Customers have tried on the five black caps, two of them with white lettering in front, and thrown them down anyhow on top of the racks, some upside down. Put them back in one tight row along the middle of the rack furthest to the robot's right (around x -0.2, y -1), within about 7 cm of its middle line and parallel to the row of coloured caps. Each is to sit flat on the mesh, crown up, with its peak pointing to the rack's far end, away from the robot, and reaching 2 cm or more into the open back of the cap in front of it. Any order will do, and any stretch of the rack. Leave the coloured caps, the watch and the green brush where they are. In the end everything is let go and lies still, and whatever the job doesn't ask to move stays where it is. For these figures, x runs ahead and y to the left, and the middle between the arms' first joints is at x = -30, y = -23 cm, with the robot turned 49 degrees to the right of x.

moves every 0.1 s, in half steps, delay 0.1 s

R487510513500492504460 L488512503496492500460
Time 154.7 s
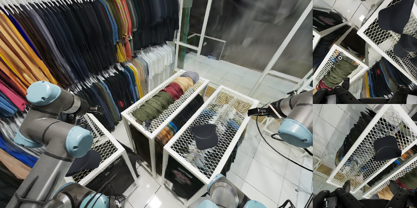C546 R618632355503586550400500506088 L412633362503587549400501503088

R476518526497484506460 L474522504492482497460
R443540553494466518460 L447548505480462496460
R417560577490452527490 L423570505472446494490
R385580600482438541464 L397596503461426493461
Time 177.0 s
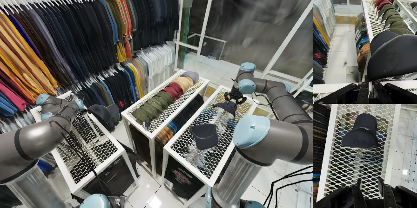C546 R630679415505600497584494446041 L364699421549580534567490427008

R524394408485496557500 L741450543489512509493
R519418421491500553500 L744454537489512511493
R509454443495502540500 L744458533491512511493
R503482460497502530500 L745464528493512513493
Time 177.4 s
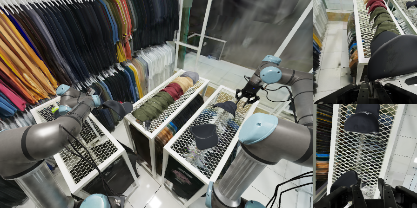C546 R633666403481597489585511449041 L393694427548583527564488424008

R500496476498502518500 L747468524497512514493
R499502486501502510500 L747472522499512514493
R499502492 L747476518503512514493
R498502496 L748480516505512514493
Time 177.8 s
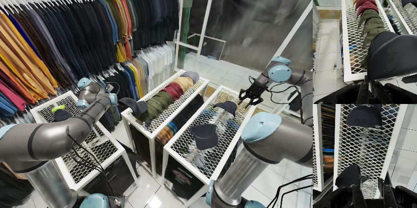C546 R634664400471595488583519448041 L422690430544587522561489421008

L750484512507510515493
L750486510509510513493
L751488504511508511493
L751490500513506509493
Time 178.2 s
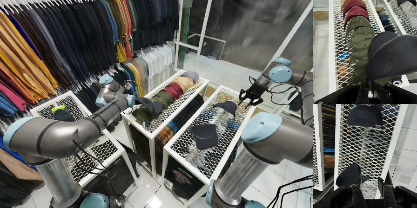C546 R633665399470595489583520448041 L452689432540589522557494418008

L751492494515504507493
L750494488518504506493
L751494482518502502493
L749496476518502500493
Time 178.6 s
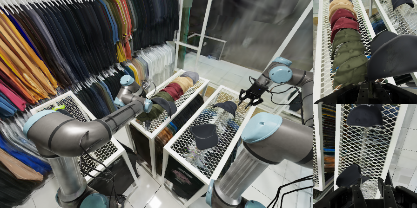C546 R633665399470595489583520448041 L482688431537589526555501417008

L750498470518500496493
L750500464519500494493
L748506460517498491493
L749510456517498489493
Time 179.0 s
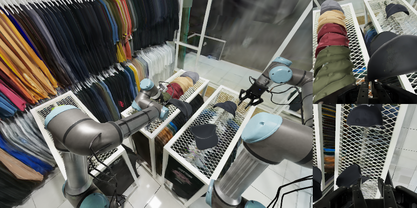C546 R633665399470595489583520448041 L512689428538587532555507417008

L747520453515498487493
L745530453515498485493
L741548457514498483493
L738562461514498483493
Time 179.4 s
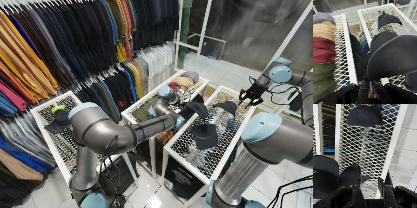C546 R633665399470595489583520448041 L541691423542582538556510418007

L725586474511498485493
L712606485509498485493
L681620500507498489493
L652628511505498490493
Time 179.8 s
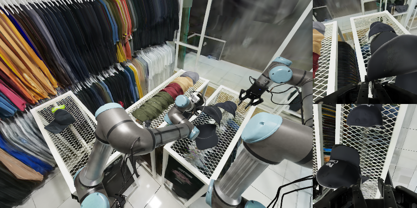C546 R633664399470595489583520448041 L569701419547578542557510419007

L615622520503498492493
L586614526
L560592525
L542572522
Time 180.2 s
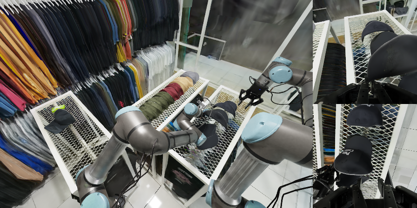C546 R633664399470595489583520448041 L584716421549576543558509419007

L527546516
L515528511
L507512507
L504504504
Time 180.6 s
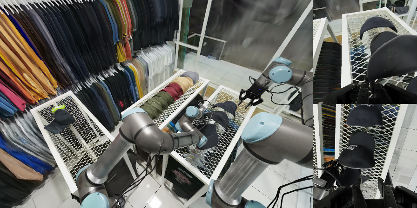C546 R633665399470595489583520448041 L588724423549576543558509419007

hold
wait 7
L506516505
L511530511502500502493
L526542524
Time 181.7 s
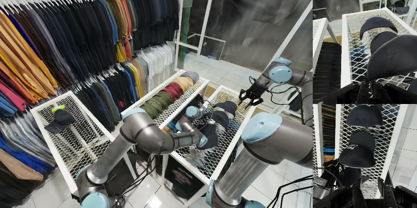C546 R633665399470595489583520448041 L588724424549575544558509419007

L537550537504502502493
L548542550
L555534561
L557524565
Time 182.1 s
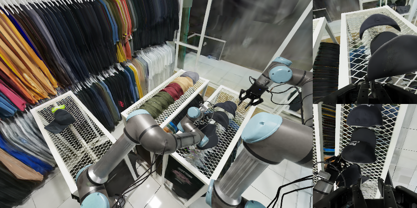C546 R633665399470595489583520448041 L592729428549575545558510419007

L559516565
L551512557
L544510548502500498493
L535508537
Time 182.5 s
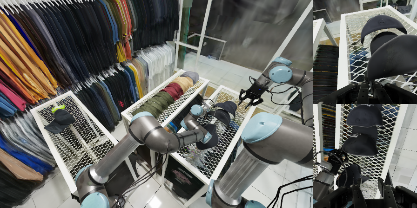C546 R633665399470595489583520448041 L599731435549575545558511419007

L527510531
L518508520
L511506513
L507506507500500500521
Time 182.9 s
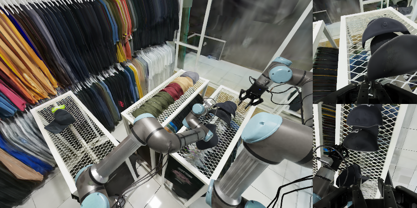C546 R633665399470595489583520448041 L603732439550574546558511419007

L504504504500500500521
L502504502500500500521
L500504500500500500521
L500502500500500500517
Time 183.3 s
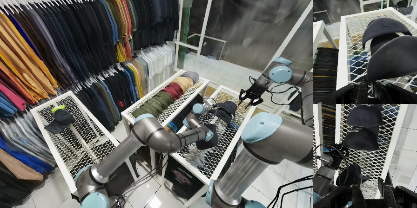C546 R633665399470595489583520448041 L604732440550574546558511419019

hold
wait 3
L487490489
L474480480
L450450457502504502500
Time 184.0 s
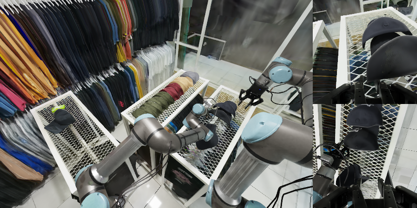C546 R633665399470595489583520448041 L603733440549574546558511419028

L431420442502506502500
L424402433509526517500
L424392427515546529500
L428390425522570544512
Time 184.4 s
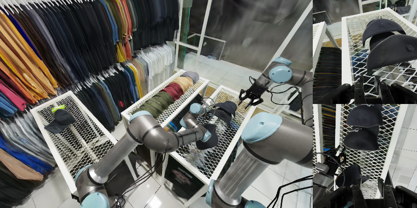C546 R633665399470595489583520448041 L596726434549575545555514417028

L432392428527588557512
L428400423529604561512
L425408419527612563512
L416416406523620560506
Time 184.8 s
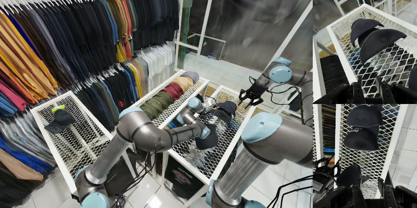C546 R633665399470595489583520448041 L588713426546581537520531407037

L407424397517622558500
L398428385513626555500
L390432376509626553500
L389430374508626551500
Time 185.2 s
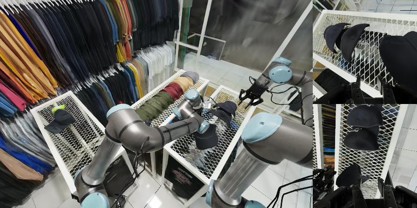C546 R633665399470595489583520448041 L577704414539589522465536414040

L388430376506624549500
L398434387504614545500
L407440395504606541500
L422458411503590534500
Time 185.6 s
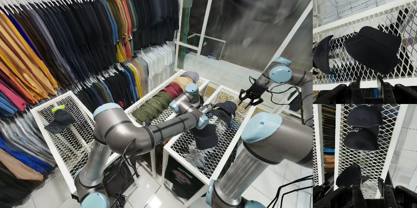C546 R633665399470595489583520448041 L564697400527596507421526445040

L434474424502578528500
L453496446502556520500
L469512461501540514500
L482514476501524508500
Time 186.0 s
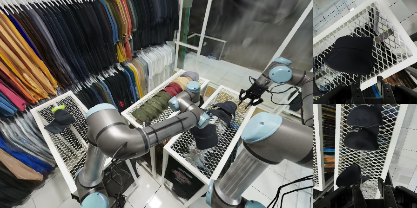C546 R633665399470595489583520448041 L556693391516599501405516474040

L491512485499514506500
L497506492500508502500
L498502496
hold
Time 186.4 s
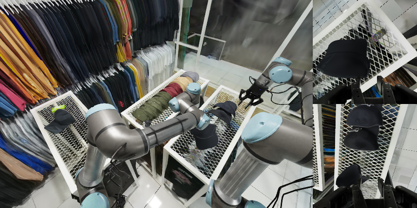C546 R633665399470595489583520448041 L554695389513599500403513482040

hold
hold
hold
hold
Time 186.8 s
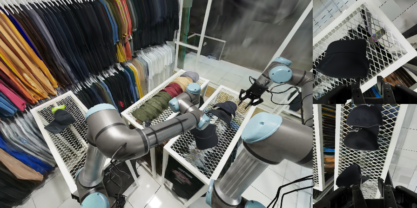C546 R633665399470595489583520448041 L554695389513599499402513483040

L504516498
L506536499
L510570499
L512602497502500498500
L510614497
L510614497
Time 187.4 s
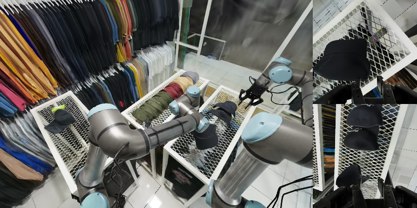C546 R633665399470595489583520448041 L555702388514599500402514483040

L508600499
L508586501
L506570501
L506560501
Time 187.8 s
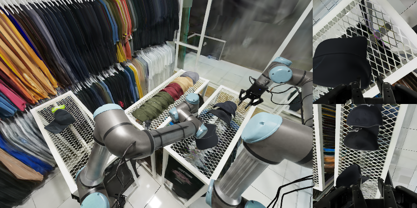C546 R633665399470595489583520448041 L557713388515599500402514483040

L504544500500498500460
L502530500500498500460
L502520500500498500460
L500512502
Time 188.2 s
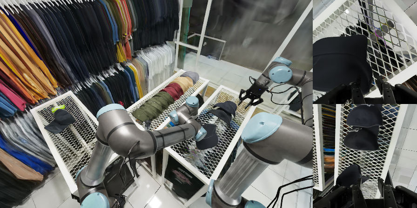C546 R633665399470595489583520448041 L557719388515599501403515483036

L500508502500500500469
L500506502500500500484
L500504502500500500490
L498502500500500500490
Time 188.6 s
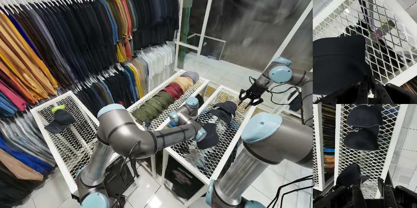C546 R633665399470595489583520448041 L558720388515599501403515483010

L498500500500500500490
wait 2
R492498505496494500500 L498478500
R483494513492490501500 L500458500
R456490522482478504500 L500426504502502500490
R433486530475470508500 L501398510504502498490
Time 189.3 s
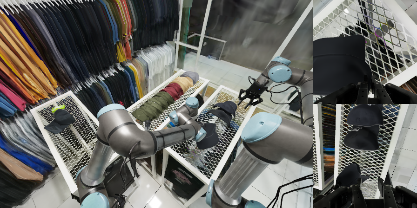C546 R632664400470595487584519449041 L557719388514599500403514483010

R418480539473464510500 L499390536521508494490
R412476544473460512500 L499388562535514489490
R416480543479464510500 L502400593558524481490
R420484537483468509500 L506408615576530477490
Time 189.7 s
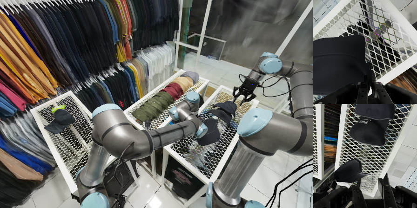C546 R624662404470591473589517459041 L557707391516598506402517487010

R438496525488478505500 L516426618592534476490
R455508514492484503500 L526434615604534477490
R471510508496492502500 L531442603612532484490
R484510503 L532448593615530492490
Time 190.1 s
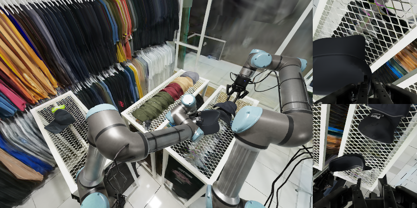C546 R616661407471589464593518467041 L559699405529588537404527508010

R492506501 L521452576610522500490
R496504502 L513456561604516507490
L504456543589510510490
L500456526575506511490
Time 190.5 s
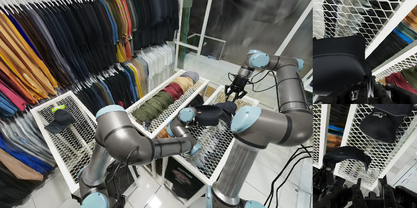C546 R614662408471588464593518468041 L562693416536563569407520530010

L499462512557504509490
L500468502544504506490
L500478498528502502490
L502486496516502501490
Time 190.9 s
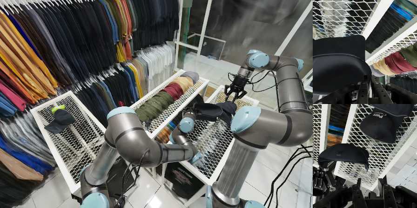C546 R614662408471589464593518469041 L562688418536544583407507536010

L502492496508502501490
L502496498
hold
hold
